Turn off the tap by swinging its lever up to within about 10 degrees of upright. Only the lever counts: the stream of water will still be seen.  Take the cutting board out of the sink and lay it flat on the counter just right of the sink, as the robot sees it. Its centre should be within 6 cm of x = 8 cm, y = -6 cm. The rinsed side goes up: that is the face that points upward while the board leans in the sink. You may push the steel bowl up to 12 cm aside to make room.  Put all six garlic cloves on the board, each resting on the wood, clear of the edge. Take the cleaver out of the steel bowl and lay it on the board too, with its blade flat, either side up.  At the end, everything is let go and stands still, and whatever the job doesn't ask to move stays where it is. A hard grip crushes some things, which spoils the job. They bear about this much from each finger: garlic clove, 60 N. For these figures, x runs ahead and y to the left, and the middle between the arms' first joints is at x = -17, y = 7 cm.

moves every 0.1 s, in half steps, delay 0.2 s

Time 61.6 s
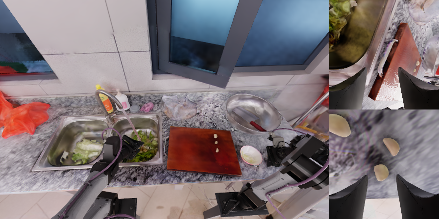C549 R649699323497598519600502501044 L466676339534554577548420535049

hold
hold
hold
hold
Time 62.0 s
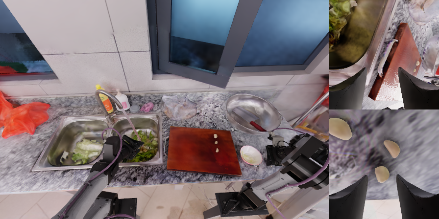C549 R649699324498598519600502500044 L466676339534554577548420535049

hold
R502500500498500498460
R502500500500500498460
R502500500500500500477
R500500500500500500483
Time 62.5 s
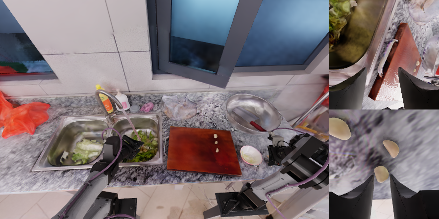C549 R649699324499598519600501500018 L466676339534554577548420535049

R500500500500500500483
R500500498500500500483
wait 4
R500458498
R500414500
R505376510504504494490
R516352527511506485490
